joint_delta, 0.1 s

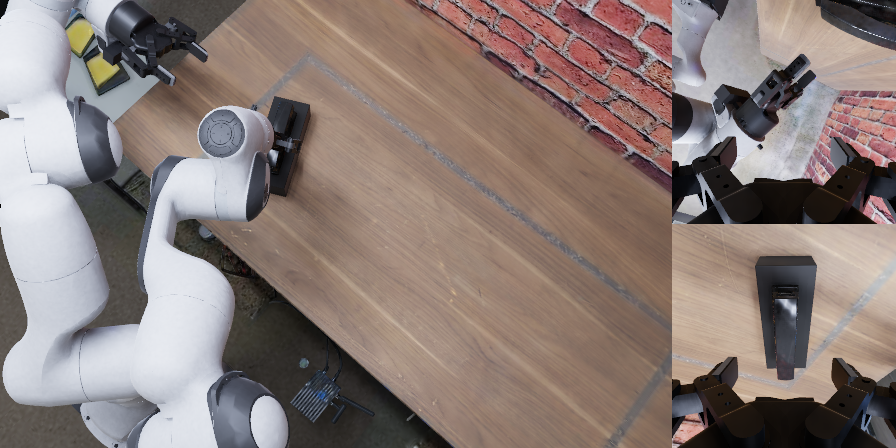R joints 91 47 -47 -89 33 143 147, 494 360 189, 37 19 -91, -42 91 2, 85. L joints 47 43 8 -77 -56 53 -111, 473 523 295, 6 -99 -14, 91 11 -40, 85. Camera 184 -79 1325, 22 19 -96, 65 -76 0

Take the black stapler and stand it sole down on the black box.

R499502500503500498500499 L500500500500500500500501
